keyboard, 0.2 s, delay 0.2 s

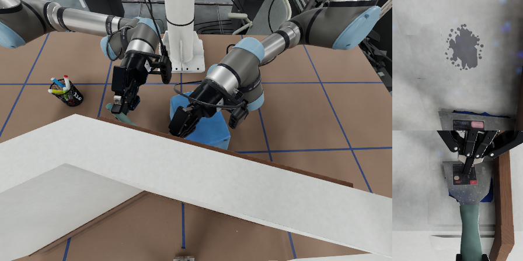R -169 352 206, -12 -1 -99, 0 -100 1, 26. L -51 355 126, -65 21 -73, -15 -98 -16, 1. Camera 703, 5 91 42, 100 -5 0

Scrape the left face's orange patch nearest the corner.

R> a12 w3 x26 L> a11 w3
